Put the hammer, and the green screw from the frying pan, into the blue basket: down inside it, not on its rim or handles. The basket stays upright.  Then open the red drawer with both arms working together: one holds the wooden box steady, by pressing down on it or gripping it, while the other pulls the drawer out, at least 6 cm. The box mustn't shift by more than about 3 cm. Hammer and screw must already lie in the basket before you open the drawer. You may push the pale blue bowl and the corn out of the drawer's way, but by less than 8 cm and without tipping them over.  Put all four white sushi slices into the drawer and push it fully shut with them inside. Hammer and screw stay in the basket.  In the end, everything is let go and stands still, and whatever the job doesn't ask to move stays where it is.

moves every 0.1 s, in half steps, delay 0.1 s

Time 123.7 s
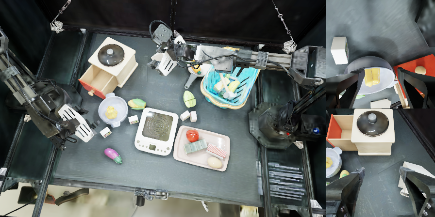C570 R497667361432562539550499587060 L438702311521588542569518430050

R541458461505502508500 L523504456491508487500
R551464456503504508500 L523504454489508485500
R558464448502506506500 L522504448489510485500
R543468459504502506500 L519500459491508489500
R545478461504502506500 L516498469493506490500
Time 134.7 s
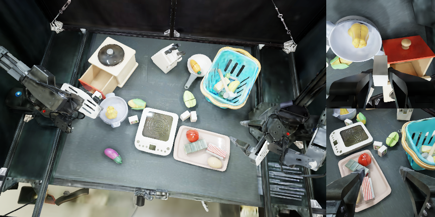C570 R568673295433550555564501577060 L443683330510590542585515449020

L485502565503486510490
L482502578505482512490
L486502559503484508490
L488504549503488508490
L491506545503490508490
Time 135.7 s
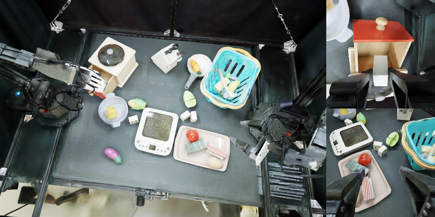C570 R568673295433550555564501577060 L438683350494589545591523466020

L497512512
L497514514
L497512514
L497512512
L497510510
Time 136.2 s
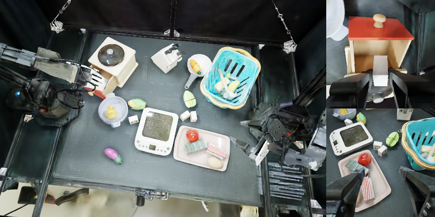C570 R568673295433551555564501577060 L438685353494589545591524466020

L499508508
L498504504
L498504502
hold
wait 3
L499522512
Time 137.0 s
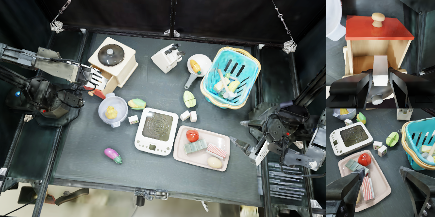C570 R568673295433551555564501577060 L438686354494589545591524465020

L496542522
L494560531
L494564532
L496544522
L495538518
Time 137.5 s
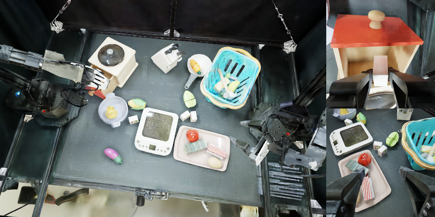C570 R568673295433551555564501577060 L437696359493589545591524465020

L495538516
L497538518
L497526512
L497522510
L497520508
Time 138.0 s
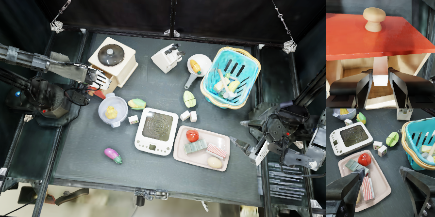C570 R568673295433551555564501577060 L436703362493589545590525464020

L499520508
L498516506
L496514506
L496514506
L497512508
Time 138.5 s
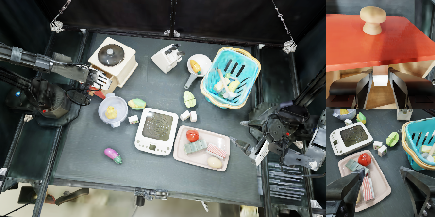C570 R568673295433551555564501577060 L436706364493589545590525464020

L497514508
L496510504
L498506502
hold
hold
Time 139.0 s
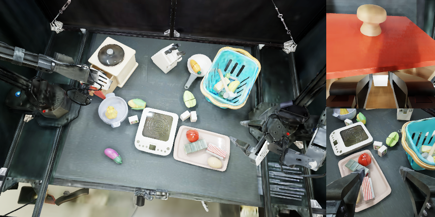C570 R568673295433551555564501577060 L436708365493589545590525464020

hold
hold
hold
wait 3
L500500500500500500514
L500500500498500500509
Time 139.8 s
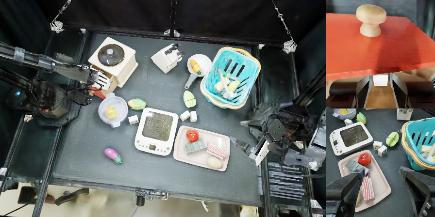C570 R568673295433551555564501577060 L435708365493589545590525465021

L500500500500500500506
hold
hold
hold
L503472484
L506444471
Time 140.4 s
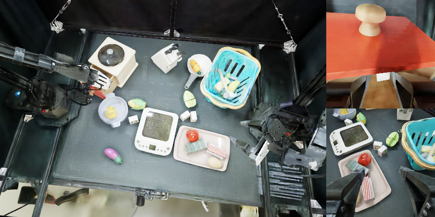C570 R568673295433551555564501577060 L434708365492589545590526466029

L519414453
L526398444
L530420448496488494522
L531446456493472490522
L537464463493462486512
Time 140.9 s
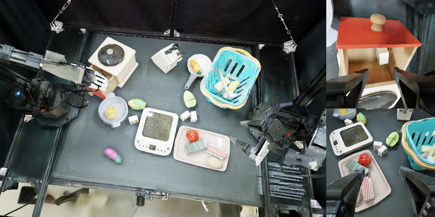C570 R568673295433551555564501577060 L438692355490590543593524473049

L541470463495462486500
L543474459493462486500
L545474459493460486500
L545478457493460486500
L547478454493460484500
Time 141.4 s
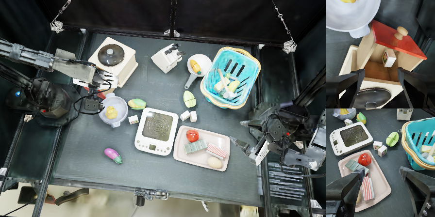C570 R568673295433551555564501577060 L445688348484592536599515505050

L547480454493462484500
L547484456493462484500
L545486459493460484500
L547486458493460484500
L547488456491462485500
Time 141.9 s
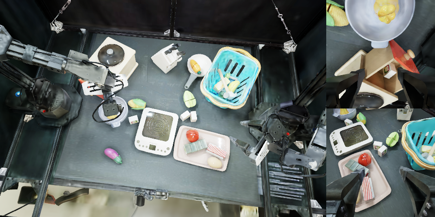C570 R568673295433551555564501577060 L453687340482594527593507537050

L547490454491462485500
L549496452493460482500
L549500452493460482500
L549504452493462482500
L547508454491462483500
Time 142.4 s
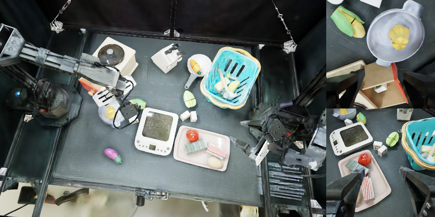C570 R568673295433551555564501577060 L460689331482597518576502565050

L545510459491462483500
L541510463493460482500
L540510465493460480500
L540512465493462480500
L540516465493462480500
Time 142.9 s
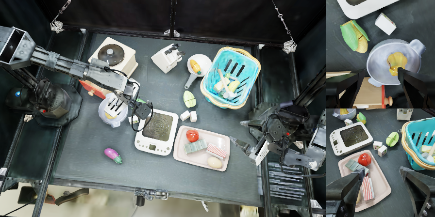C570 R568673295433551555564501577060 L467695325487599510551498586050

L538518465493462482500
L528508474493476486500
L522506476493482488500
L522506478495480488500
L521510480495480490500
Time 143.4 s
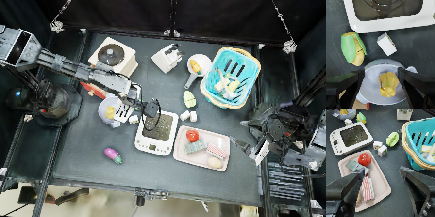C570 R568673295433551555564501577060 L472699320493600504529498596050

L517508481495484492500
L513504483497488492500
L513502485497488492500
L513502483497490492500
L513502485497490492500
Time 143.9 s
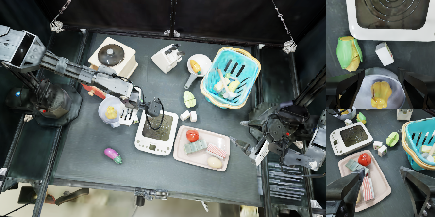C570 R568673295433551555564501577060 L474703318496600502518498598050

L513502485495490492500
L509498487497494492500
L507494489498498494500
L505492492
L506490494
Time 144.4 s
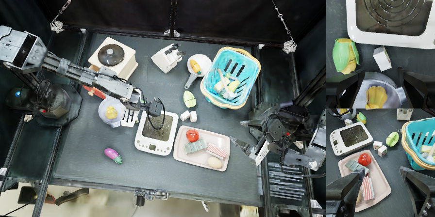C570 R568673295433551555564501577060 L475704317498600501513499599050

L506490494
L506490494
L506490494
L506490494
L506490494
L506490494
L506490494
L506490494
L506490494
L506490496
L504490494
L506490496
L504508496
L502524494
L500530494
L502526494
L502522496
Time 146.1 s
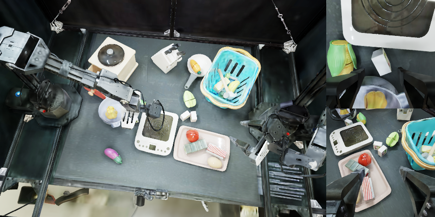C570 R568673295433551555564501577060 L475709316499600501513499599050

L502520496
L502514496
L502508496
L504506496
L504508496
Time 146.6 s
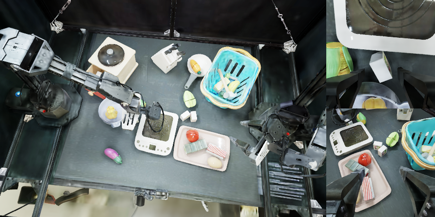C570 R568673295433551555564501577060 L474713316499600501513499599050

L504510496
L502508496
L504502496
L504498496
L504496496500500498460
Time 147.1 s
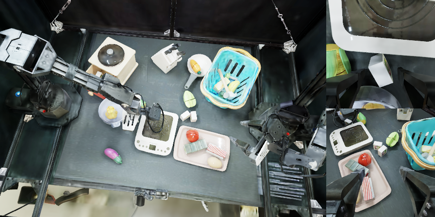C570 R568673295433551555564501577060 L474716316499600501513499599050

L504494496500500498460
L504492496498500498465
L504492496498500498475
L504494498500500496475
L504494498500500496476
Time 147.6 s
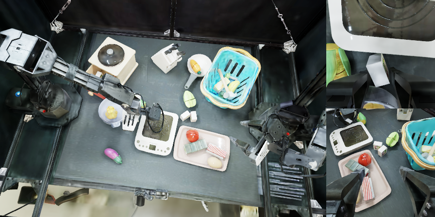C570 R568673295433551555564501577060 L474716316498600501512499599025

L506492496
L504492498
L504494496
L504492496
L506492496
L504494496
L504494496
L506494496
L506494498
L506492496
L506492496
L504492496
L504494496
L506494496
L508466497
L510440497
L516412497499494492490
L522400494499484486490
L510400503499474480490
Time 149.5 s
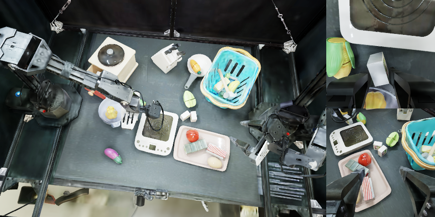C570 R568673295433551555564501577060 L474707317498600501508499600024

L499408510498468476490
L484418521498464474490
L468432532498462478490
L459442543498462478490
L455446547500462478490
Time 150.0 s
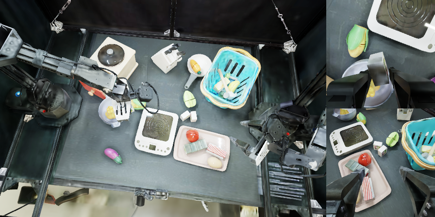C570 R568673295433551555564501577060 L469691321513599502480501598024

L451456548501462480490
L449466550501462480490
L446474552501462480490
L446482554501460480490
L446490554501462480490
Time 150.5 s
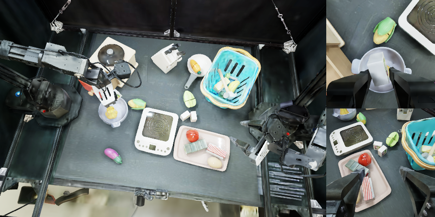C570 R568673295433551555564501577060 L457684331525596508451506587024

L446494556501462480490
L444496556501460482490
L444498556501460482490
L446498552501464484490
L451498550501468486490
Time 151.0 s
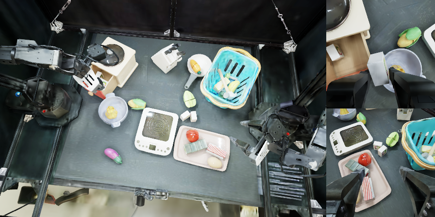C570 R568673295433551555564501577060 L444683342535592516429515569024

L459498541501474488490
L466502535501476490490
L474504528499478490490
L480502524499480492490
L485502521501482492490
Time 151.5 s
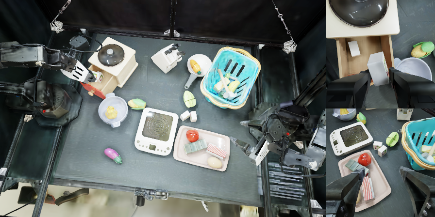C570 R568673295433551555564501577060 L436684349539589523419522555024

L491500515502488494490
L497504512502494498490
L499506512
L501508514
L499510514
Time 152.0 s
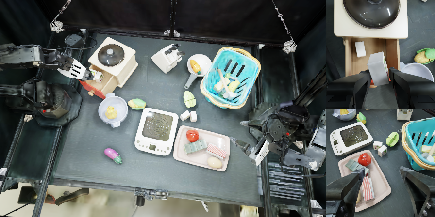C570 R568673295433551555564501577060 L435685351540588525417524550024

L501512514
L501508510
L502504506
L502502504
L502502504
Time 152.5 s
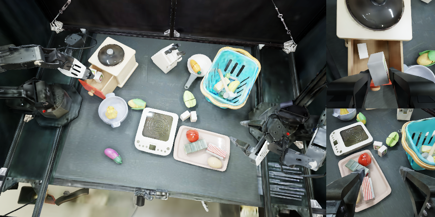C570 R568673295433551555564501577060 L434686353541588525417524550024

L502502504
L504500504
L502502504
L502500504
L502500504
L502500504
L502500504
L502500504
L502500504
L502502504
L513522509
L523542516
L530558524
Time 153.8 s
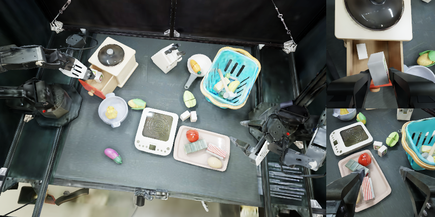C570 R568673295433551555564501577060 L436689353541588525417524550024

L530564526
L521544518
L521538516
L521536516
L519538517
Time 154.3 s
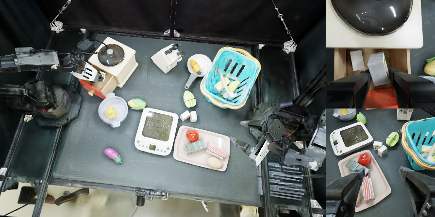C570 R568673295433551555564501577060 L441700357540588525417524550024

L513526511
L511520509
L509520509
L509520509
L507516510
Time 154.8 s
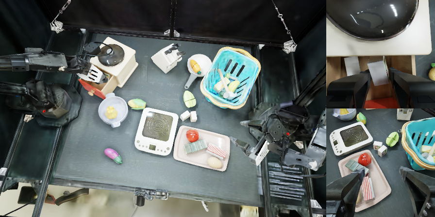C570 R568673295433551555564501577060 L443705359540588525417524551024

L507514508
L507514508
L507514508
L507514508
L505510508
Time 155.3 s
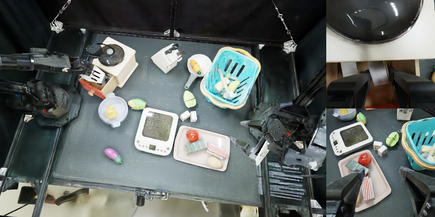C570 R568673295433551555564501577060 L445707359540588525417523551024

L504506506
L502504506
L500502504
L500500504
hold
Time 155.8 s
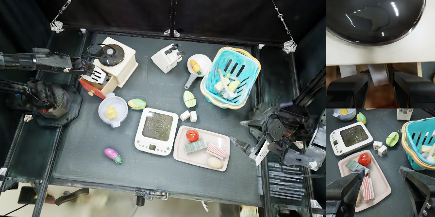C570 R568673295433551555564501577060 L445708360540588525417523550023

hold
L500500504
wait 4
L502500502500498500514
L502500502500500500509
L502500502500500498507
hold
hold
hold
